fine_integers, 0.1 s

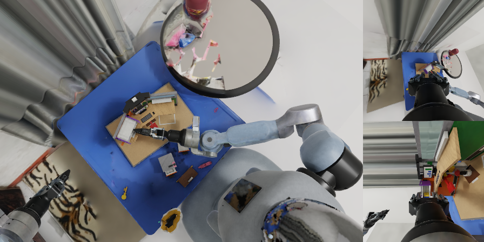R 483 70 187, 81 58 1, 1 1 -100, 48. L 491 291 471, 28 -51 -82, -26 -86 44, 16. Camera 267 52 1304, 10 -11 -99, -73 -69 0
48296,7038,18682,-14253,7418,-7400,4757,49062,29143,47117,25821,-2500,4609,1573

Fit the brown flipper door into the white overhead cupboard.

46270,5716,18949,-14649,6697,-7537,2498,49057,29147,47126,25828,-2489,4600,1573
